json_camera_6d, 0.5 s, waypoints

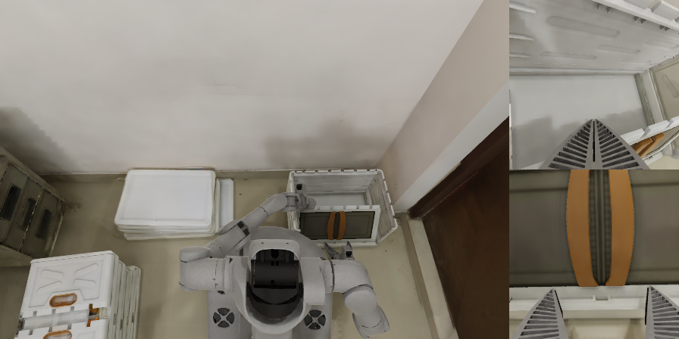R 454 411 1660, -2 -35 94, 100 -3 1, 119. L 324 188 1632, 51 13 85, 86 -12 -50, 0. Camera 1725, -2 -51 -86
{"right": {"position": [0.454, 0.411, 1.660], "rotation": [-0.026, -0.935, -0.354, 1.000, -0.031, 0.007], "gripper": 0.119}, "left": {"position": [0.324, 0.188, 1.632], "rotation": [-0.038, -0.983, 0.179, 0.857, -0.124, -0.500], "gripper": 0.000}}

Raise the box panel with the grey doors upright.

{"right": {"position": [0.465, 0.439, 1.652], "rotation": [-0.024, -0.955, -0.296, 1.000, -0.023, -0.008], "gripper": 0.120}, "left": {"position": [0.323, 0.201, 1.620], "rotation": [-0.032, -0.974, 0.222, 0.853, -0.143, -0.502], "gripper": 0.000}}
